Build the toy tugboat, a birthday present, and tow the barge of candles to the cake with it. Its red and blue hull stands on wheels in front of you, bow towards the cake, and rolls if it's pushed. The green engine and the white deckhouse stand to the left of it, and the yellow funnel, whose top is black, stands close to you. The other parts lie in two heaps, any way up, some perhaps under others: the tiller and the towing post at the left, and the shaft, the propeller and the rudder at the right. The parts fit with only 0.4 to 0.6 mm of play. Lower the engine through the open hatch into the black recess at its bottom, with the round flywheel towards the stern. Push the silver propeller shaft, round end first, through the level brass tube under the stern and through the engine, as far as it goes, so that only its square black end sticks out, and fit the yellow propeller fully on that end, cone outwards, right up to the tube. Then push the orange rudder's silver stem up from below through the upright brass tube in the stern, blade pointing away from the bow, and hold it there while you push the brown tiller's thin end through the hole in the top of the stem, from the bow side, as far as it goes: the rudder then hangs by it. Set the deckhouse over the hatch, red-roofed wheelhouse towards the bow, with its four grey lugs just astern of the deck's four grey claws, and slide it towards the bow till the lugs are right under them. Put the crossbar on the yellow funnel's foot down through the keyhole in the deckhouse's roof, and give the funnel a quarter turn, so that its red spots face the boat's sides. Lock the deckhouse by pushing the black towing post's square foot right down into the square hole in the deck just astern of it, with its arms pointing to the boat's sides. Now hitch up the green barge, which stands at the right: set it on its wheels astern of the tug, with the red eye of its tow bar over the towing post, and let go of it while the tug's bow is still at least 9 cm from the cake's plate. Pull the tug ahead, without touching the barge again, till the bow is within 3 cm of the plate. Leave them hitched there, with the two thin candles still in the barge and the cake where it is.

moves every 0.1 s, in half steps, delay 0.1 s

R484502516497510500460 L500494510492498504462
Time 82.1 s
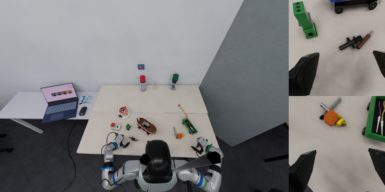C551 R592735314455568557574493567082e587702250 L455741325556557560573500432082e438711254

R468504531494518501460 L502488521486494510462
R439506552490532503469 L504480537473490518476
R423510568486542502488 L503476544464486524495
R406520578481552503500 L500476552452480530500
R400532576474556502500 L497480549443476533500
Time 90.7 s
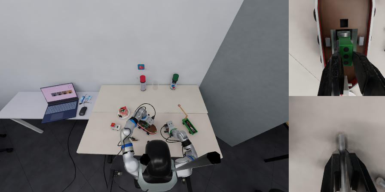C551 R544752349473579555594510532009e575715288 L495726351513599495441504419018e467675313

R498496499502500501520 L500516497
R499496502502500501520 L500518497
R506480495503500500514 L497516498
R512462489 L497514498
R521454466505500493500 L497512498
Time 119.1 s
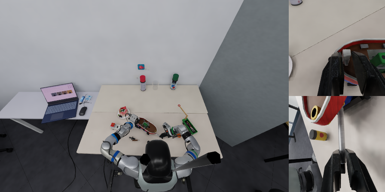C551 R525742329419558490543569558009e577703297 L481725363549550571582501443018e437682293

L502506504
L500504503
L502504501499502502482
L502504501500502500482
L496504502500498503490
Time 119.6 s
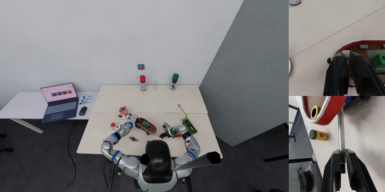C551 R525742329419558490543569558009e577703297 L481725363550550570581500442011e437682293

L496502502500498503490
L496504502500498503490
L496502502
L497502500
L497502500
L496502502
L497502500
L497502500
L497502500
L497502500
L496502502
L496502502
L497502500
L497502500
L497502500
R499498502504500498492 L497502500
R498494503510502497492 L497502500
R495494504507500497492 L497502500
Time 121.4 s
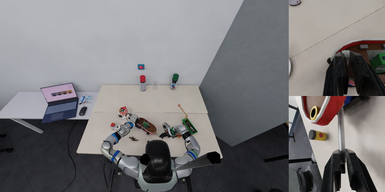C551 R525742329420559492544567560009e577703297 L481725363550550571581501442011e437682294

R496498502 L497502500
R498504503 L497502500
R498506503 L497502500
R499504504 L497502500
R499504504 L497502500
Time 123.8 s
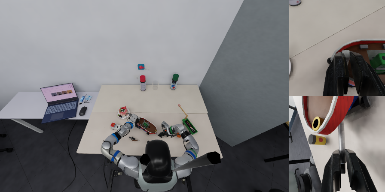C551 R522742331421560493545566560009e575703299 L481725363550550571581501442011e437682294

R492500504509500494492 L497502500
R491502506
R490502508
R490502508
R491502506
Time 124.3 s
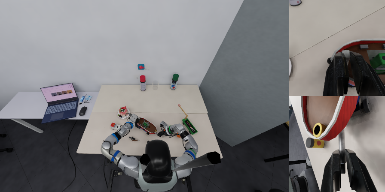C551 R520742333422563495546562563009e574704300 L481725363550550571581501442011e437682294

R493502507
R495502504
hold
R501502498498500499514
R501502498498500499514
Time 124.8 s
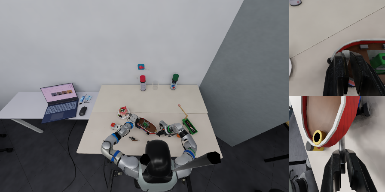C551 R519742334422562495546562563012e573704301 L481725363550550571581501442011e437682294

R501502498498500499510
R502506497
R503506495
R502504497
R502504497
R510490497
R516474499
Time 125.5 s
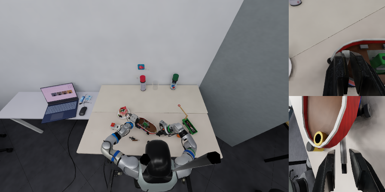C551 R519742334422563495546563563022e574703300 L481725363550550571581501442011e437682294

R528462498502506501500
R536456501504512501500
R554468499511530495500
R570478498515544489500
R580474500521554488535
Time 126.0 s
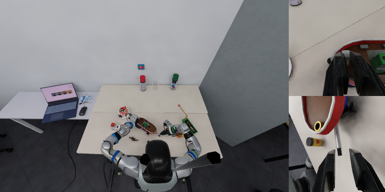C551 R531738333427567510560558555022e580702293 L481725363550550571581501442011e437682294

R584468505525558486535
R590466507528562485521e544494406
R592466508529564483500e535490405
R590470512530566485500
R588474513529564486500
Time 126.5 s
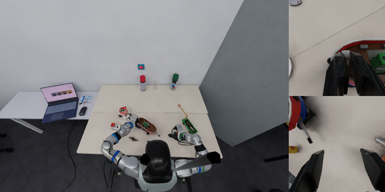C551 R552737332453572550588540526057e588705272 L481725363550550571581501442011e437682294

R596492513529564483500
R601508512528564481500
R595526508525558478500
R586534506520552478500
R567532503514540483500
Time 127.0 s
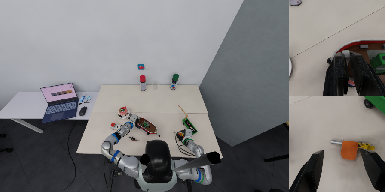C551 R572741333491565576595528488057e584711258 L481725363550550571581501442011e437682294

R553532498510530485500
R532520496504516491500
R518512495502508494500
R505506496
R503504495
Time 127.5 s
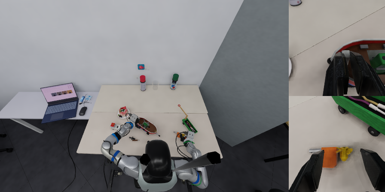C551 R578744334504561579595523477057e580715254 L481725363550550571581501442011e437682294

R502506494
R502504494
R501502496
hold
hold
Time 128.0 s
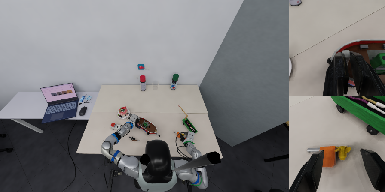C551 R578745333505561579595523476057e580715254 L481725363550550571581501442011e437682294

hold
hold
R501510506500504500500
R504518512500506497500
R504522515500508497500
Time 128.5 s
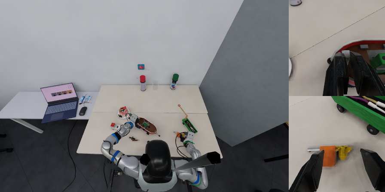C551 R578746334506561579594522475057e580716254 L481725363550550571581501442011e437682294

R505518511500508497500
R501516508
R500514510
R502514511
R499514512
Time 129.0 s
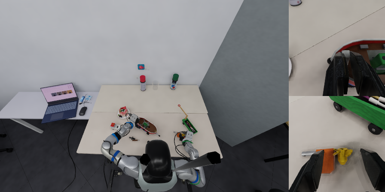C551 R578749336510561579594521472057e578718256 L481725363550550571581501442011e437682294

R500514510
R500508507
R499504504
R498500503499500502460
R498500503499500502460
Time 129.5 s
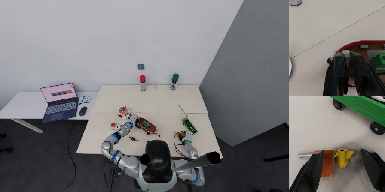C551 R578751337510561578594521472043e578718257 L481725363550550571581501442011e437682294

R499500502499500502460
R499500502500500503471
R499502502500500500471
R499500502500500500471
hold
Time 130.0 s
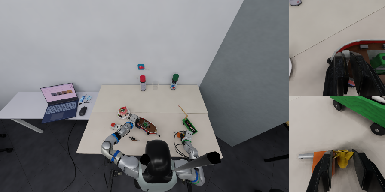C551 R578751337510561578594521472030e578718258 L481725363550550571581501442011e437682294

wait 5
R498488499
R497474500500500503490
R488460499498492503490
R484450499496486502490
R459456493488466504490
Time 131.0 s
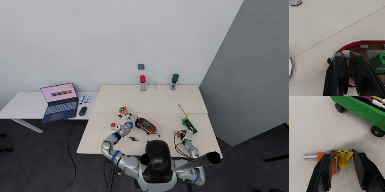C551 R577746337507563577594521474030e580716259 L481725363550550571581501442011e437682294

R440464488483452507490
R427478483477442508490
R422484479474438509490
R424498476471438507490
R428508474468438507490
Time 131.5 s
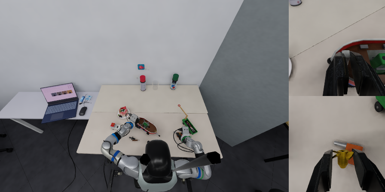C551 R562740335474573562596523513030e587708268 L481725363550550571581501442011e437682294

R428514474468438507490
R431516473468438507490
R435522471468438504490
R439522469467440501490
R442522471468440500490
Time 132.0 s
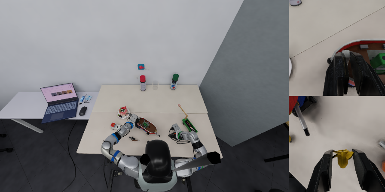C551 R544740330446580525577535553030e585702285 L481725363550550571581501442011e437682294

R439522472469440503490e469468576
R444522478472446502490
R449520482474452502490
R459516496483468500490
R469510510491482499490
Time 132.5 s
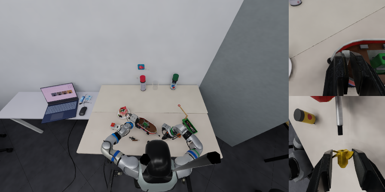C551 R529743325441580485549550572030e578697299 L481725363550550571581501442011e437682294

R484504513496494499490
R495498514
R502494511
R499492512
R496492512
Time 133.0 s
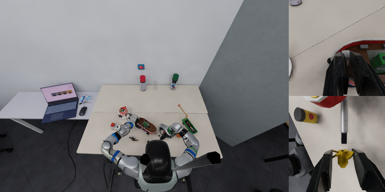C551 R528745326443579480547552571030e575697303 L481725363550550571581501442011e437682294

R496492512
R499494509
R498496506
R499496504
R499496504
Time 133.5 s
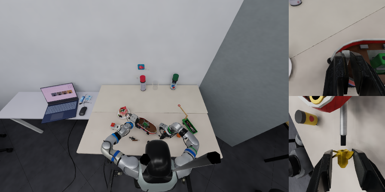C551 R527744327442579482547551572030e574697303 L481725363550550571581501442011e437682294

hold
hold
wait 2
R500500497512504494490
R500498497522508489490
R497496490528504485490
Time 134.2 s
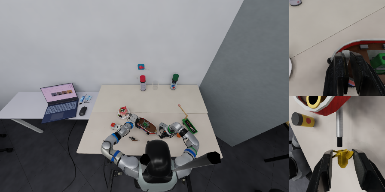C551 R527744328444582489551544574030e575698302 L481725363550550571581501442011e437682294

R502494494531502480490
R501496496532500479490
R502498494529500479490e502510494
R503498495530500477490e501506496
R501500491528498478490
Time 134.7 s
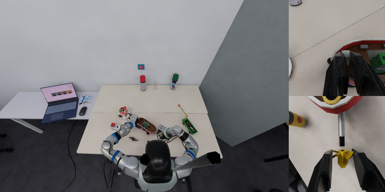C551 R529743329459591512558515580030e575703300 L481725363550550571582501442011e437682294

R495502489527498480490
R500504490527498480490
R500504490527498480490e508484503
R497504490527498480490e507474507
R497506490526500477490
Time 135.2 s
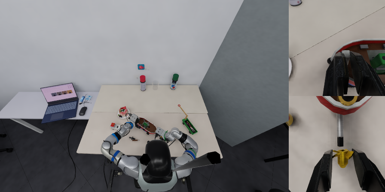C551 R528742330474590535557485581030e574702301 L481725363550550571582501442011e437682294

R494510484523500477490
R499510487523500477490
R502512487525502478490
R503514485513502485490
R500510486503500492490e494488508
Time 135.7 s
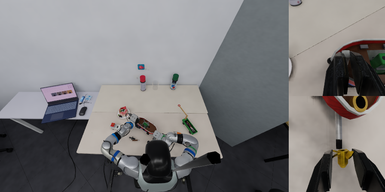C551 R527743329487584553554461575030e573696304 L481725363550550571582501442011e437682294

R502508490
R505510489
R504508491e502508497
R503506492e502512494
R502504494
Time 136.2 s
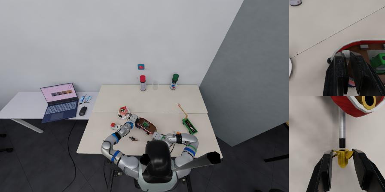C551 R528744328488584553554461575030e572694305 L481725363550550571582501442011e437682294

hold
hold
hold
Re501508496
Re501510496
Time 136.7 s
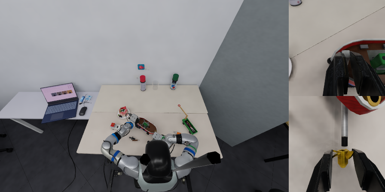C551 R528744328488584552553461575030e572694305 L481725363550550571582501442011e437682294

Re501510496
Re501510496
R500500503501502498490
R501502506503506500490
R501502506
R499502504
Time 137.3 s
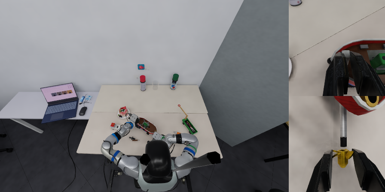C551 R528744328489584553554460574030e572693306 L481725363550550571582501442011e437682294

R497500505
R497502505
R496502502
hold
hold
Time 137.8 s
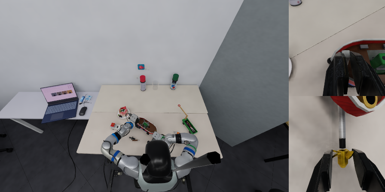C551 R527744329490584554555460573030e572693306 L481725363550550571582501442011e437682294

hold
R498498503502498501490
R498498506
R497498505
R498498506
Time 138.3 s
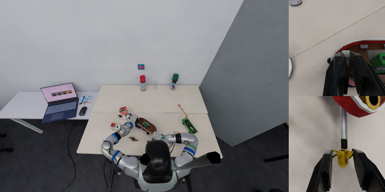C551 R527744329489584553555461574030e571693307 L481725363550550571582501442011e437682294

R497498505
R497498505
R495498507
R497500505
R494500505
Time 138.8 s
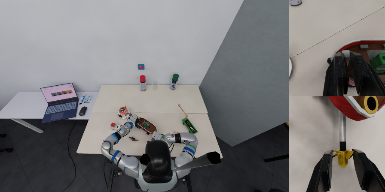C551 R526744330489584554555460574030e571693307 L481725363550550571582501442011e437682294

R494500505
R494500505
R494500505
R495500504
hold
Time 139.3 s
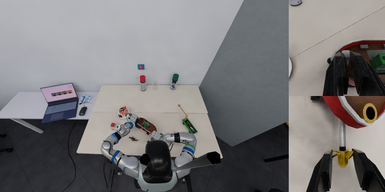C551 R525744331489583554555460573030e569693308 L481725363550550571582501442011e437682294

hold
hold
R499498502498498496490
R497498505497496498490
R497500505
hold
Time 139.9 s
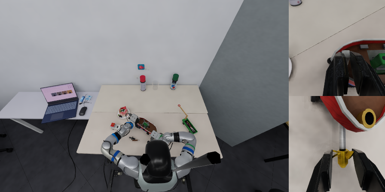C551 R524744331489584553553460575030e569692308 L481725363550550571582501442011e437682294

hold
hold
hold
R497496500492502504490
R496496499484504509490
R492494501479504512490
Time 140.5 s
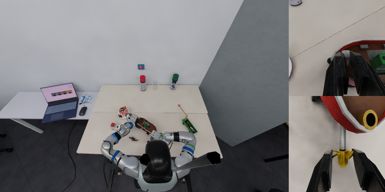C551 R524744331487586549554464576030e569692308 L481725363550550571582501442011e437682294

R490494503478504514490
R487492508480504515490
R489492512481502516490
R492496511480502515490
R491494513481502516490
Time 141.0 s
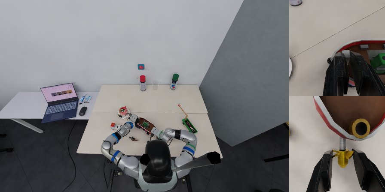C551 R522744332478591534557484580030e570690308 L481725363549550571582502442011e437682294

R490494515481502516490
R489496512481500516490
R488496514481500516490
R488496514481500516490e492512501
R488494511489502512490e493512503
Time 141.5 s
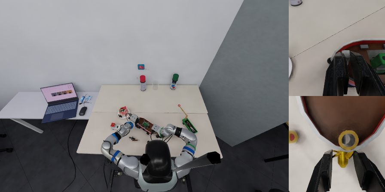C551 R520744333468593519558504582030e570690308 L481725363549550571582502442011e437682294

R493494510498502506490
R495496507
R499496504
R498498503
R498498503
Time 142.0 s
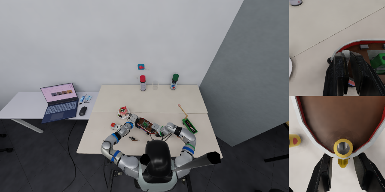C551 R519743334466593517558506581030e569691309 L481725363549550571582502442011e437682294

hold
hold
R499498502500502500515
R499498502500502500515
R500500500499500502512
hold
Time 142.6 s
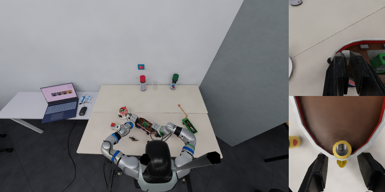C551 R519743335466592518559506581043e569691309 L481725363549550571582502442011e437682294

hold
hold
hold
R505484496
R506468492
R506460485499498504500
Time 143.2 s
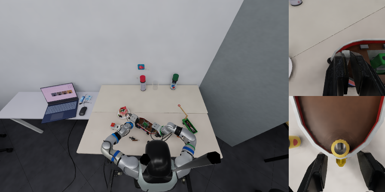C551 R520741335466592519560505580044e570690308 L481725363549550571582502442011e437682294

R506458485503496507500
R506470487508498513500
R505478489515498518500
R505482489522498528460
R507478490530498533460
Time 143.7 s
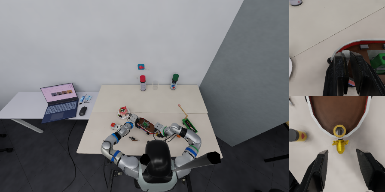C551 R523736332458587524560507580029e578689301 L481725363549550571582502442011e437682294

R506474487537498541472
R505468486544496548492
R505478489551496553500e550514386
R503486492556494556500e533526394
R500506497555494551500
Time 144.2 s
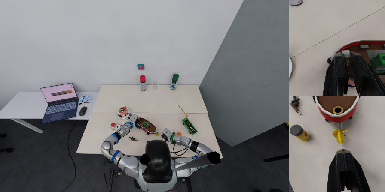C551 R528737327433560545561508579000e590693281 L481725363549550571582502442011e437682294

R500520503553496542500
R490526508535496527500
R483524507520496514500
R486514502507496505500
R492510494
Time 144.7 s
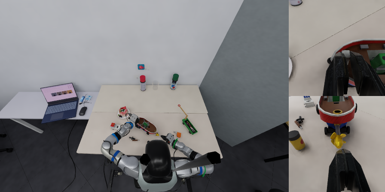C551 R527741330424531557560500580000e589704272 L481725363549550571582502442011e437682294

R495506489
R494506491
R494504491
R494504491
R496502492
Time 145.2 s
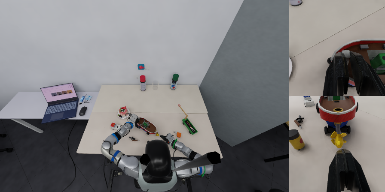C551 R527741329424532556560500580000e588705272 L481725363549550571582502442011e437682294

R496502495
R498500496
hold
hold
hold
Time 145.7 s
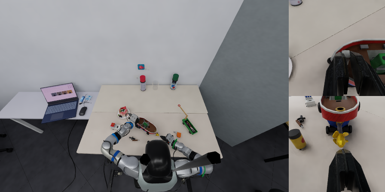C551 R526741329423532556559501581000e588705272 L481725363549550571582502442011e437682294

hold
R500504497498498499500
R501508496
R501508498
R503506500
R497502505
R493500510499502502500
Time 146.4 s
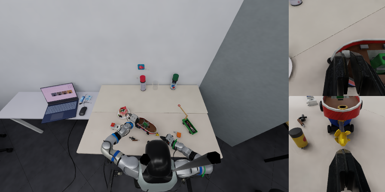C551 R526742328423532555558501582000e588705272 L481725363549550571582502442011e437682294

R489500512
R492502511
R495502511
R495500511
R493500510
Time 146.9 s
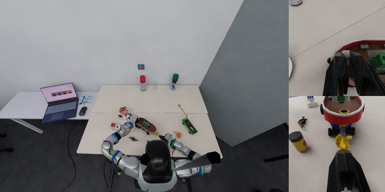C551 R524741330422531554558502582000e587707273 L481725363549550571582502442011e437682294

R490498510
R486498512
R484500513
R488502511
R490504510
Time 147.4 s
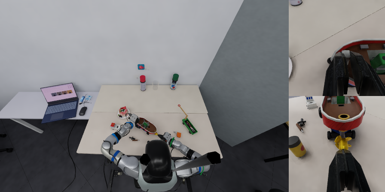C551 R521741332422531554558502582000e586708275 L481725363549550571582502442011e437682294

R492504511
R491504513500502497500
R491504513
R493504510
R497504508
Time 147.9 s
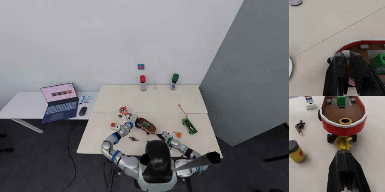C551 R518741333422531554558502582000e585709277 L481725363549550571582502442011e437682294

R501502506
R501502506
R501500506
R501500506
hold
